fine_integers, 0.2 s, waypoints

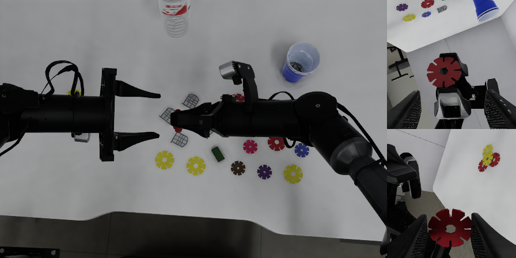R 288 7 221, 7 92 -40, 34 -39 -85, 37. L 281 60 247, 16 -90 -40, 93 1 36, 58. Camera 104 -22 874, 24 2 -97, 7 -100 0
28808,680,22116,-19678,-3007,-2896,3748,28072,6027,24733,15962,12642,-6349,5809

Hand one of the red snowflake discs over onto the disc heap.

29269,185,23514,-19370,-2723,-3355,2993,28567,5105,24945,15731,12584,-6440,5707
